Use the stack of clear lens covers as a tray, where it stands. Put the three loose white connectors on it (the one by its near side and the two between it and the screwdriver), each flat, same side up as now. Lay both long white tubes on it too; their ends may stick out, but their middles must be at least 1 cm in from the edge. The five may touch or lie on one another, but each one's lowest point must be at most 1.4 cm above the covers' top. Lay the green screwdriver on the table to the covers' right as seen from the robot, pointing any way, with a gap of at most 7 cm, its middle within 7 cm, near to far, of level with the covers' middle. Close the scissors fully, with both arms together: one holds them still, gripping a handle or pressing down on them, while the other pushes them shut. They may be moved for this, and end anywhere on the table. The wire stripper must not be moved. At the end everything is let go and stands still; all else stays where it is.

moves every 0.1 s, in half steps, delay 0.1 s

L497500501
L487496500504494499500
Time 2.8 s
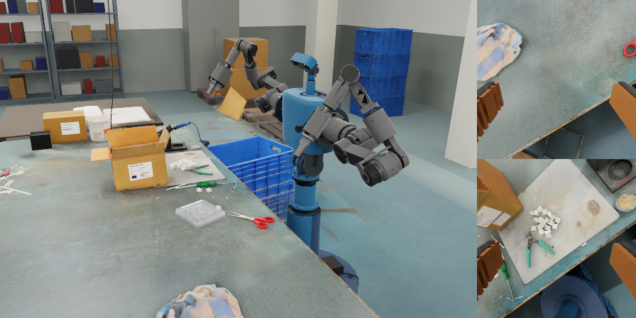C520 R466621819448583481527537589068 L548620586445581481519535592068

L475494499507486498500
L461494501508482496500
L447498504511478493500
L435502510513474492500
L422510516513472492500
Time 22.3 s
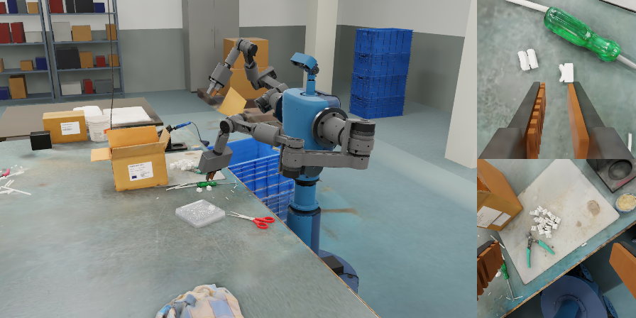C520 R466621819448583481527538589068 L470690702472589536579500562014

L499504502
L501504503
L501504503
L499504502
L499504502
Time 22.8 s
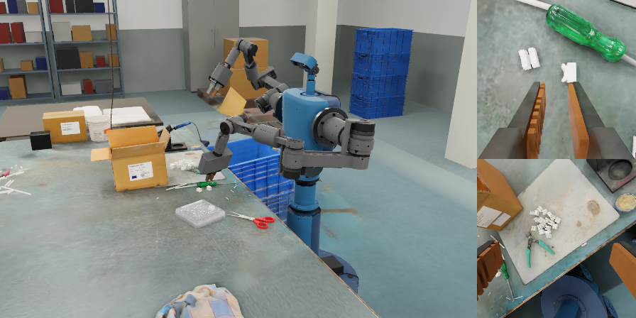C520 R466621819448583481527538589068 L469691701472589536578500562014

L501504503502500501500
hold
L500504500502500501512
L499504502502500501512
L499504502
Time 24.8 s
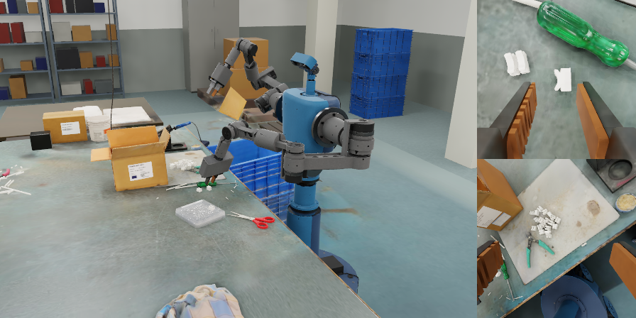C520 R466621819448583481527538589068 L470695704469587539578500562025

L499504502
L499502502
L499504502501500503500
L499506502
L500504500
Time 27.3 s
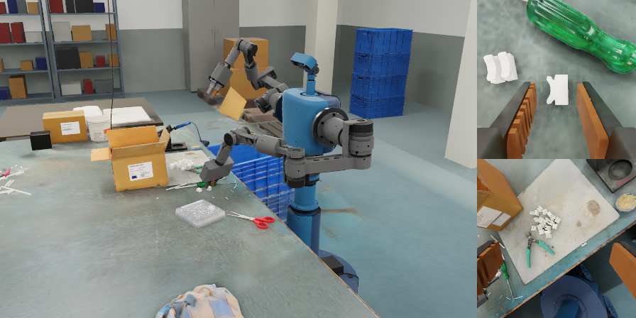C520 R466621819448583481527538589068 L469700706467585541577500563025

L499504502
L499504502
L499504502
hold
L499504502
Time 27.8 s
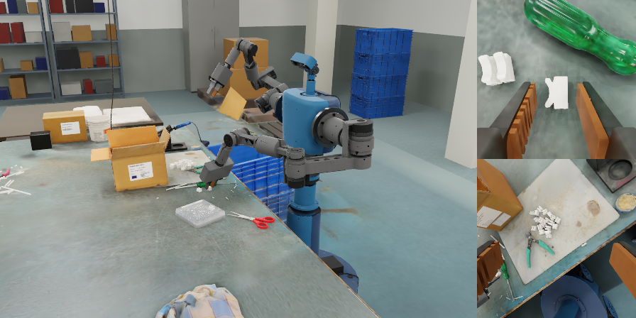C520 R466621819448583481527538589068 L469701706467585541577500563025

L499504502
L499504502
hold
L497502501
L497502501
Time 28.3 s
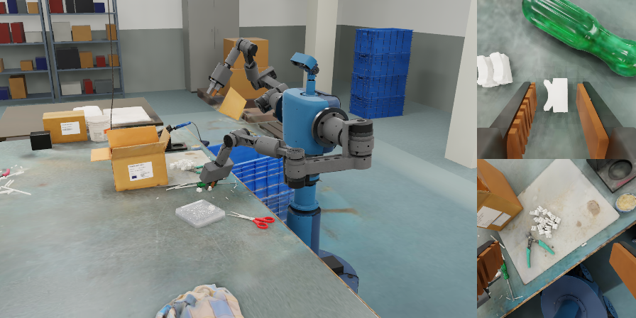C520 R466621819448583481527538589068 L469702707467585540577500563025

L500504500
hold
L500502500
L500502500
L500504500
hold
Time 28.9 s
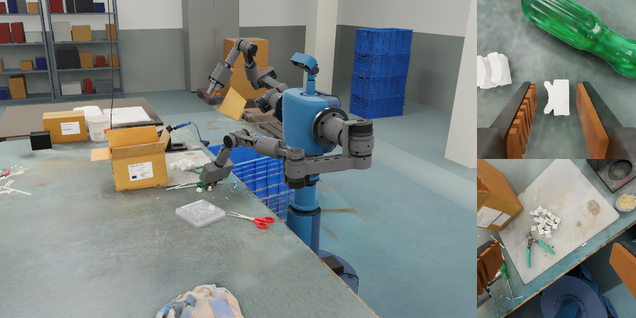C520 R466621819448583481527538589068 L469703707467585541577500563025

L500502500
L499502502
L500500500
L500500500
L500500500
L503498499
hold
L500498500
L500496500
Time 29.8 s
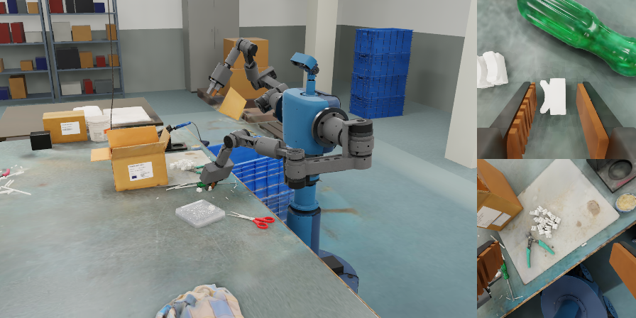C520 R466621819448583481527538589068 L469703707467585541578500563025

L500498500500500500475
L498500499500500500475
L500500500500500500488
L500500500500500500488
L500500500500500500488
L500488500
L500476500
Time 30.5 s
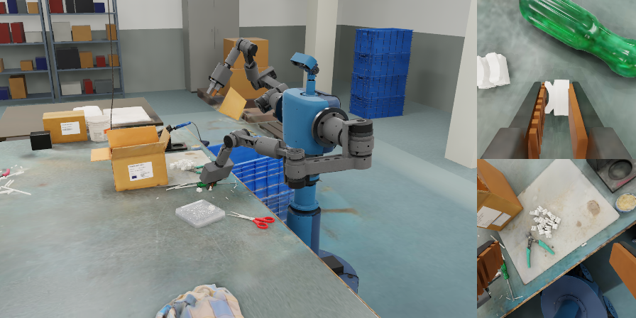C520 R466621819448583481527538589068 L469701707467585541578500563013

L500484500
L500496500
hold
hold
L504498495500484500490
L509496488500470500490
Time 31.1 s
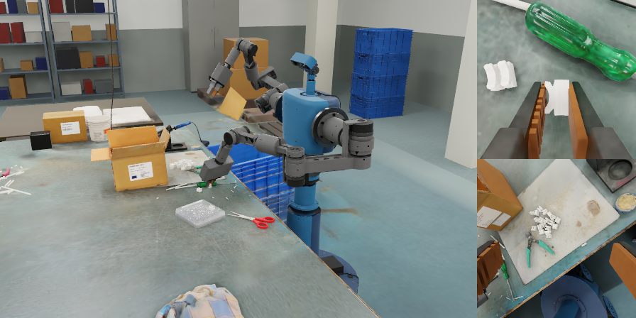C520 R466621819448583481527538589068 L469699707466585540576500565013

L510498484499468502490
L512500485499468502490
L512500485500468500490
L512500485500468500490
L512502485497468501490
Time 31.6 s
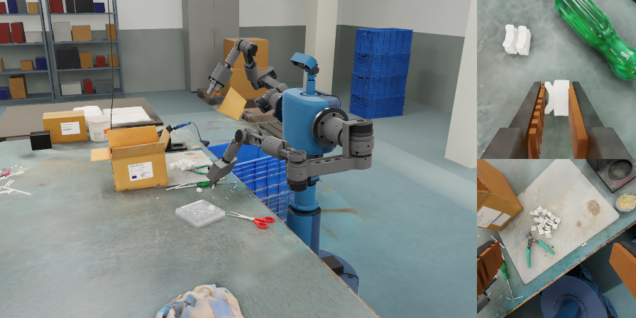C520 R466621819448583481527538589068 L472699703455585528551499586013

L513502488497468501490
L513502488500468500490
L513502488500468500490
L513502488500466500490
L514502490500466500490
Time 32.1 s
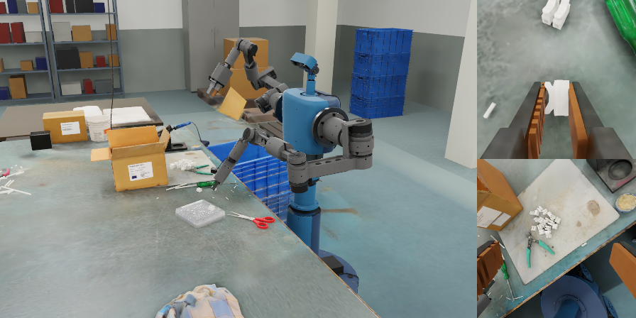C520 R466621819448583481527538589068 L475699698448585509517499599013

L513504488498468499490
L513506488498468499490
L512508490500468500490
L512508491500468500490
L508508495500482500490
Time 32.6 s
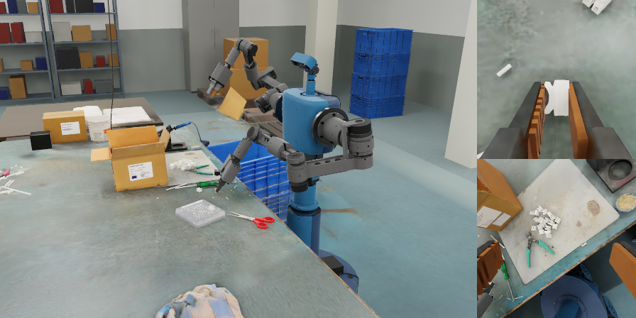C520 R466621819448583481527538589068 L479701696448585494489500599013

L504508499
L501504498499500502516
L500500500499500502516
L500500500500500500506
hold
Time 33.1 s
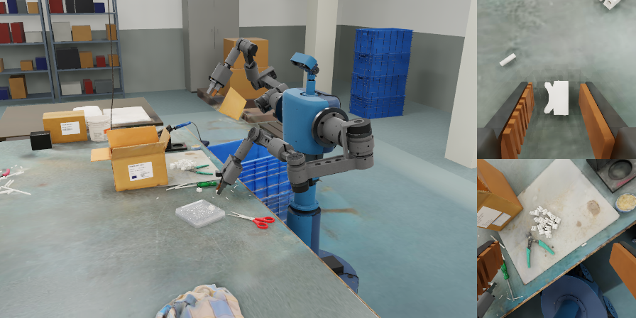C520 R466621819448583481527538589068 L479702695448585492484500599029

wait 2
L500466500
L500432500
L500412494501516503500
L500402487504532508500
L499398480507536511500
